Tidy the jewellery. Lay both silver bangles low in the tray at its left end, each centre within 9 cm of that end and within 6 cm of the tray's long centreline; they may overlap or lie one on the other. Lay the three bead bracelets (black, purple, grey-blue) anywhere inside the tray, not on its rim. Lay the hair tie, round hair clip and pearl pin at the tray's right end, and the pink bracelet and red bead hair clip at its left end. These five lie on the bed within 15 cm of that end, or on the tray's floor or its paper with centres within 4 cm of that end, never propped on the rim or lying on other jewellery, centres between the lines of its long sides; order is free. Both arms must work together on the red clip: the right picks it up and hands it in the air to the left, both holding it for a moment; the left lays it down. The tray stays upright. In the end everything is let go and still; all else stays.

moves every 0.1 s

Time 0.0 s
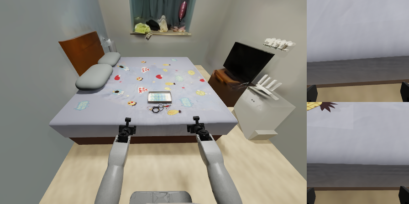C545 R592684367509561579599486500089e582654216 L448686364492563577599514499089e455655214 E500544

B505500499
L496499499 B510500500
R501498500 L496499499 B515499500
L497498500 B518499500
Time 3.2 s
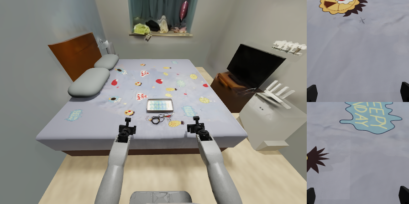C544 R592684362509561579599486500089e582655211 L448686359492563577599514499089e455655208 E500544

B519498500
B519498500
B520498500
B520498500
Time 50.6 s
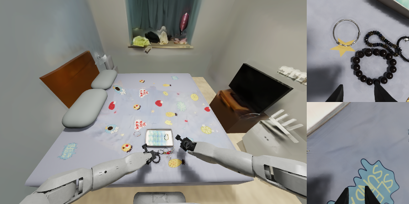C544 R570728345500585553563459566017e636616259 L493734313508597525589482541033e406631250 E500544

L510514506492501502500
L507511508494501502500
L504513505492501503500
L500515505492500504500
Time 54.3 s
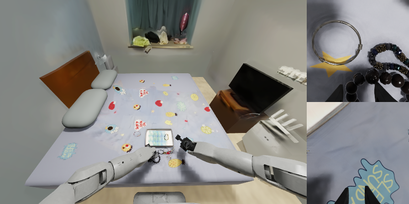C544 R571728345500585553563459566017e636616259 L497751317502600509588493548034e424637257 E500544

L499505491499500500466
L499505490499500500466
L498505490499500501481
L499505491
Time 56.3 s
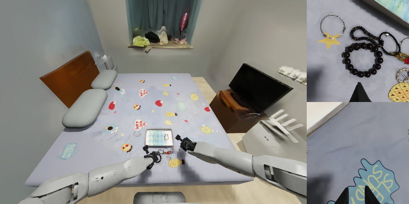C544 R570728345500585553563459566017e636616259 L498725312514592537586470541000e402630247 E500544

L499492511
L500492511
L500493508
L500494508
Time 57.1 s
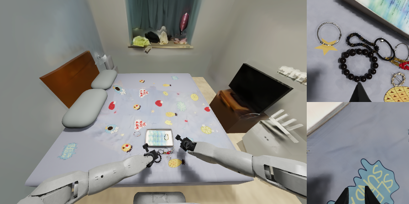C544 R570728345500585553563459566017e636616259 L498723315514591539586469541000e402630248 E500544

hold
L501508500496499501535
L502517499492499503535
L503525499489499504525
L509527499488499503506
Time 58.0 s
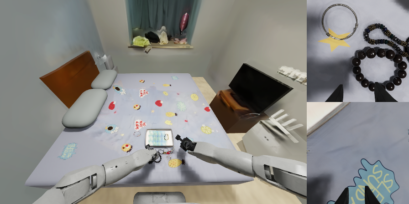C544 R571728345500585553563459566017e636616259 L499740313505599514586488550033e416636254 E500544

L505514498493500501500
L501515500494499502500
L502511500497499501500
L502508500
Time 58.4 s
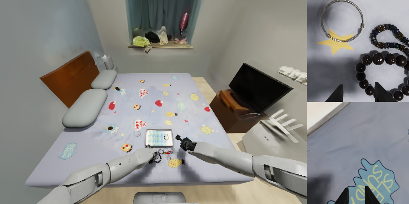C544 R571728345500585553563459566017e636616259 L498746314502600508586494551033e420637255 E500544

L503507499
L503508498
L502509497
L502509497
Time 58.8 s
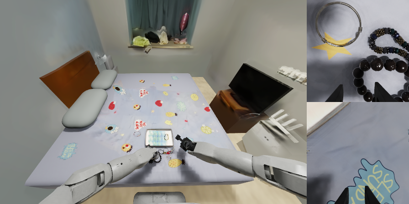C544 R571728345500585553563459566017e636616259 L499748315503600508585493552034e422638255 E500544

L502506496
L502503495
L502502495
L501502496
L501502496
L502502496
L501501497
L501501497
L500500498
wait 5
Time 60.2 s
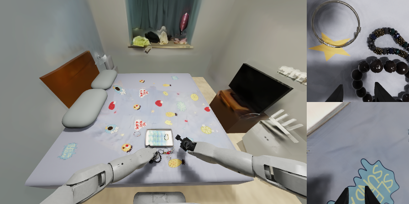C544 R571728345500585553563459566017e636616259 L499749315503600508586493551034e423638255 E500544

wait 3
L502501498
L502502496500499500500
L503503495500498500500
L504503494
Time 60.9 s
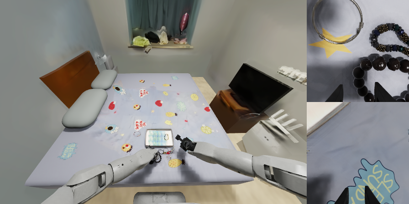C544 R571728345500585553563459566017e636616259 L500750313503600508585494552034e424638255 E500544

L503505496
L502506500
L500504501
L501504500e506504494
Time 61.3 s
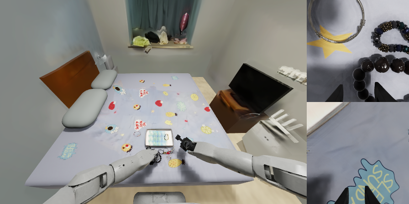C544 R571728345500585553563459566017e636616259 L500752313502600508585493553034e425639254 E500544

L501505500e507505494
L502505497
L502505497
L501505500
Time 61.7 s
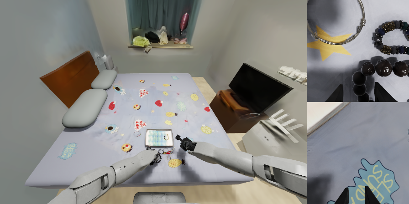C544 R571728345500585553563459566017e636616259 L500754312503600508585493553034e427641253 E500544

L500503501
L501504500
L501506500
L501504499
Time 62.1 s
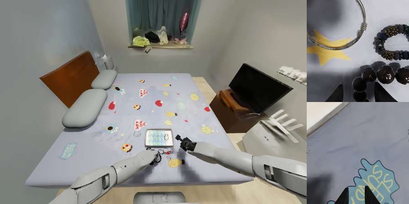C544 R570728345500585553563459566017e636616259 L500755313502600508585494553034e428641253 E500544

L500500500
hold
L500499500
L499498499
L500499499
L501499500500500500466
L501499500500500500466
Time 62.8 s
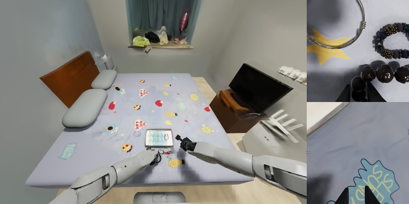C544 R571728345500585553563459566017e636616259 L500755313503600508585493553017e428641253 E500544

L500499500500500500481
L500499500500500500486
L500499500500500500486
L500499500500500500486
L500493500
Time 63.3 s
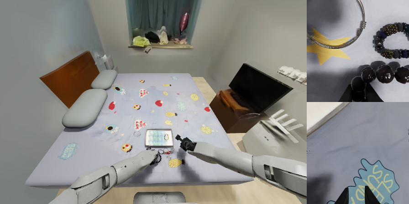C544 R571728345500585553563459566017e636616259 L501755313503600508585493552015e427641253 E500544

L500487500
L500477501502500499490
L497471503504499499490
L496467504508499497490
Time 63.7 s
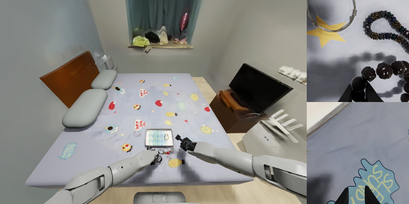C544 R571728345500585553563459566017e636616259 L502746312505599512585489552015e422639251 E500544

L496467504511500496490
L496468500511500496490
L495469499510500496490
L497468499511500496490
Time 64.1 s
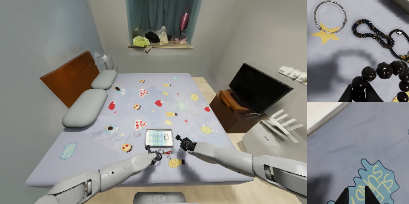C544 R571728345500585553563459566017e636616259 L502733313510596527584477549015e411635248 E500544

L497467501511500496490
L497473500509500496490
L497478500507500497490
L497488500504499499490
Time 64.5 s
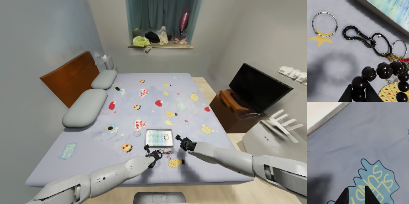C544 R570728345500585553563459566017e636616259 L501723313515591538583468546015e405633245 E500544

L499496501
L500499501
Le498497504
L500499502e498497504
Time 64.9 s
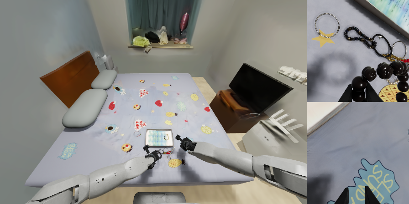C544 R570728345500585553563459566017e636616259 L500724311514591539582467547015e404632244 E500544

L500499502
L499495507
L499496506
L500498502
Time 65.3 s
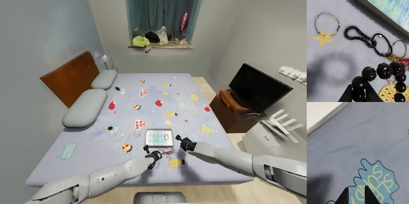C544 R570728345500585553563459566017e636616259 L500723312514591539582467547015e404632245 E500544

hold
hold
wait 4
L503499510501504501490
L506499519502508502490
